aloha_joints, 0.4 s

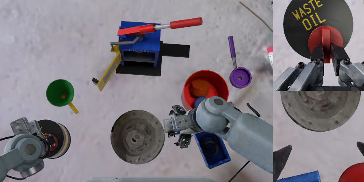R joints -51 43 -30 107 -21 -33 -55, 228 -103 104, -5 29 -96, 99 17 0, 101. L joints 90 -12 0 -126 -115 3 -54, 180 328 167, 12 7 -99, 43 -90 -1, 12. Camera 127 26 1329, 19 0 -98, 0 -100 0
[1.572, -0.217, 0.005, -2.200, -2.008, 0.061, -0.949, 0.12, -0.883, 0.751, -0.516, 1.861, -0.366, -0.571, -0.956, 0.99]

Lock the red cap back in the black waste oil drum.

[1.554, -0.092, 0.080, -2.176, -1.583, 0.428, -0.625, 0.00, -0.883, 0.751, -0.516, 1.861, -0.366, -0.571, -0.956, 1.00]
